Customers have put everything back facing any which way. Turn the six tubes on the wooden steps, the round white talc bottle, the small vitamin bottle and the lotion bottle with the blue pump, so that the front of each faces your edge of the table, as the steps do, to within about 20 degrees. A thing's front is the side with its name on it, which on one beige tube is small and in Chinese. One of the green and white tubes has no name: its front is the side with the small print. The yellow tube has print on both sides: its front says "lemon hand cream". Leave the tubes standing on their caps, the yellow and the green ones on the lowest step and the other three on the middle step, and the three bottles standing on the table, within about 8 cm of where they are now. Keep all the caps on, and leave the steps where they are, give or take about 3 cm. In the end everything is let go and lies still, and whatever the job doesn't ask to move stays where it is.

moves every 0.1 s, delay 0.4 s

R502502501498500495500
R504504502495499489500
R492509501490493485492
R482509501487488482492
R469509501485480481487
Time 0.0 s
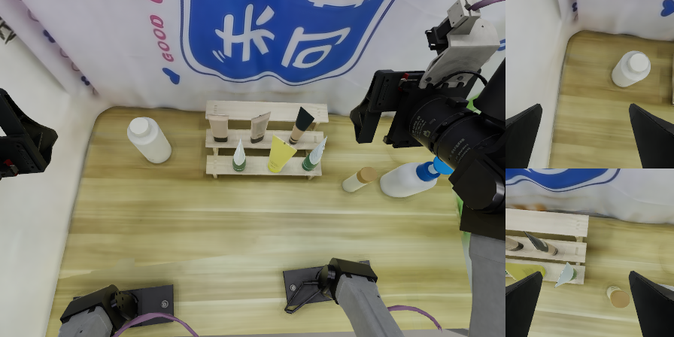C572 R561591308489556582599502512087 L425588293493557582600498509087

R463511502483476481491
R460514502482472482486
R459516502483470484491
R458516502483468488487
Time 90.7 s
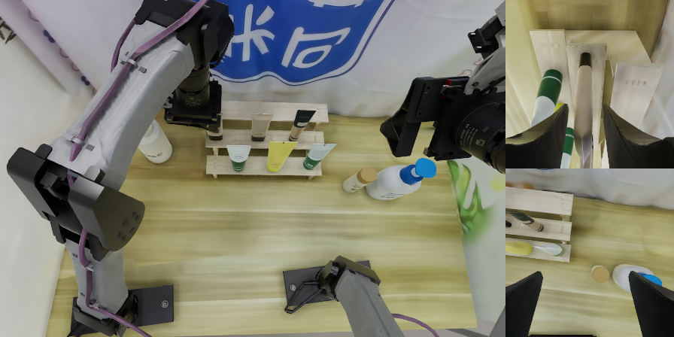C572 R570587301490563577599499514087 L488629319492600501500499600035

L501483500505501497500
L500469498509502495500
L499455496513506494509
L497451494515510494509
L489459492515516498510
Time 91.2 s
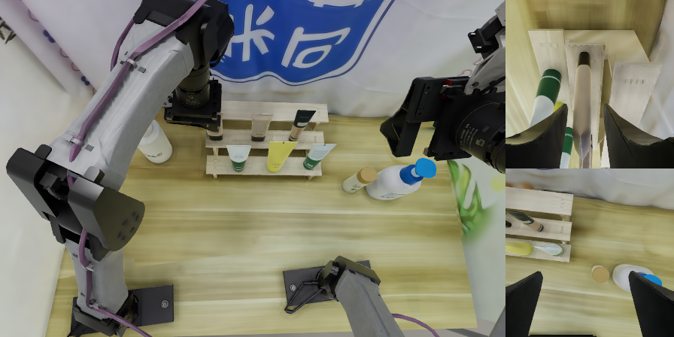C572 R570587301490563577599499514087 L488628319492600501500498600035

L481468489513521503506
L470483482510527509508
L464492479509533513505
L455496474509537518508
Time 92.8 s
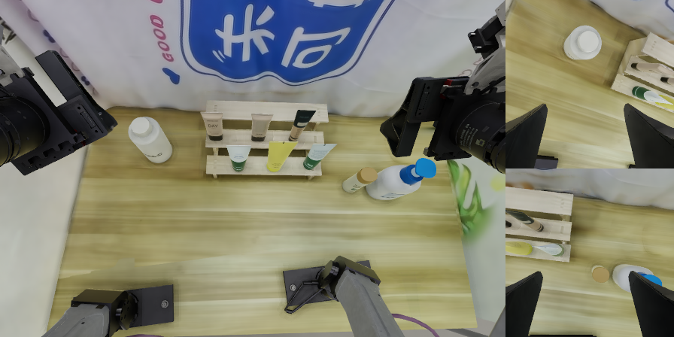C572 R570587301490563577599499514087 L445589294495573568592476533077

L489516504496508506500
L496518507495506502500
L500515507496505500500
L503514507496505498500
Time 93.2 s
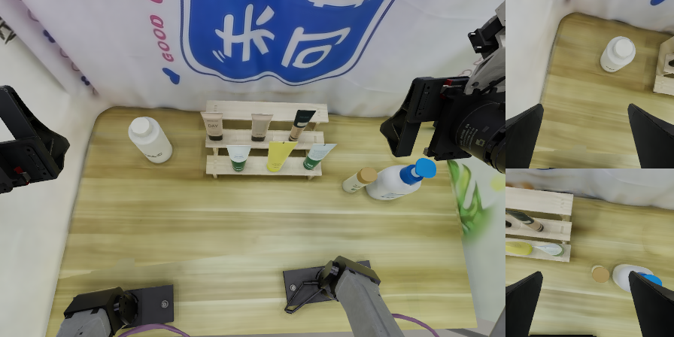C572 R570587301490563577599499514087 L432584286490563577599496517084

L503513507497504498500
L503512506497503498500
L503512506497503498500
L502511505497502498500
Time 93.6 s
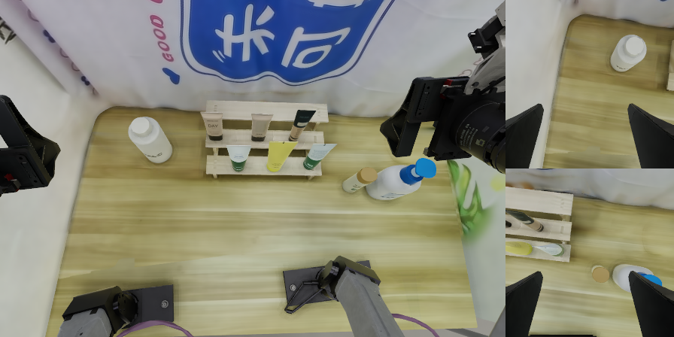C572 R570587301490563577599499514087 L430584286489562578599501513084

L501507504498502499500
L501503502
hold
hold
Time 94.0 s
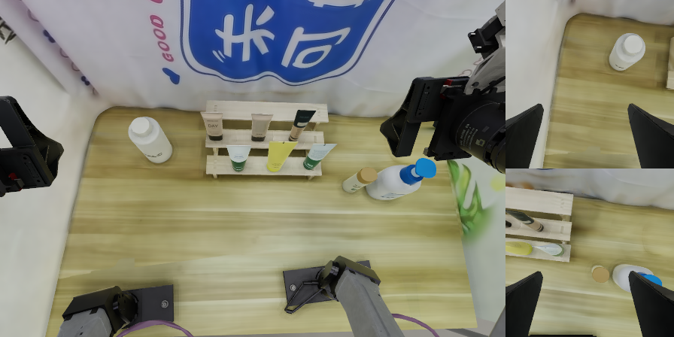C572 R570587301490563577599499514087 L430586287491563577599500511084

hold
hold
hold
hold
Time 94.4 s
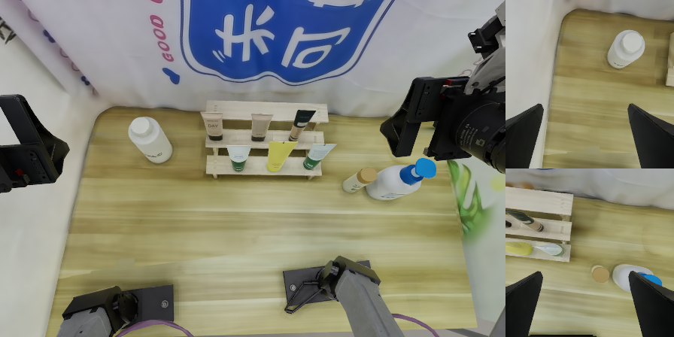C572 R570587301490563577599499514087 L431588288493565575600500510084

hold
hold
hold
hold
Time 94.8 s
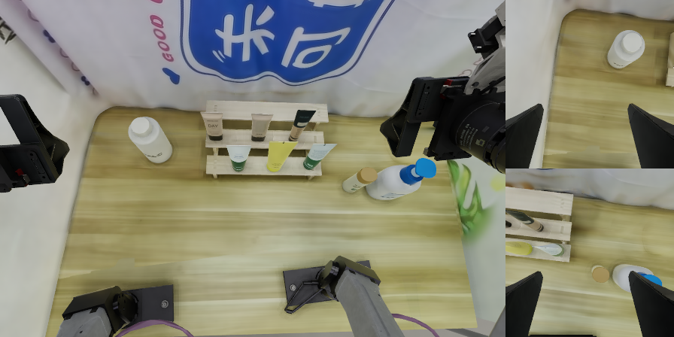C572 R570587301490563577599499514087 L431588288493565576600500510084

hold
hold
hold
hold
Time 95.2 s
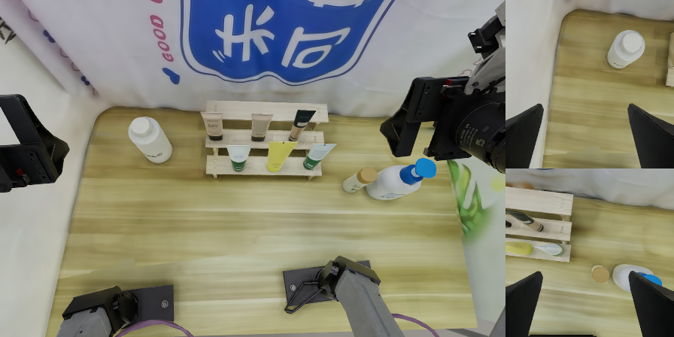C572 R570587301490563577599499514087 L431588288493565576600500510084

done
